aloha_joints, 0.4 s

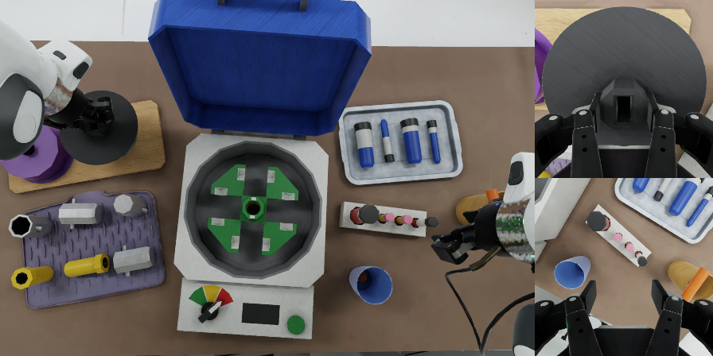R joints 50 -23 -34 -122 -14 102 -11, 449 -318 271, 0 -1 -100, 56 -83 0, 67. L joints 0 23 -10 -88 4 111 -18, 670 362 140, -1 0 -100, 19 -98 0, 45. Camera 444 9 851, 16 -2 -99, 0 -100 2
[0.008, 0.400, -0.173, -1.539, 0.071, 1.937, -0.305, 0.52, 0.876, -0.405, -0.588, -2.128, -0.239, 1.780, -0.196, 0.77]

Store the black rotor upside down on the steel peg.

[0.007, 0.411, -0.173, -1.564, 0.073, 1.983, -0.308, 0.06, 0.876, -0.405, -0.588, -2.128, -0.237, 1.780, -0.196, 0.76]
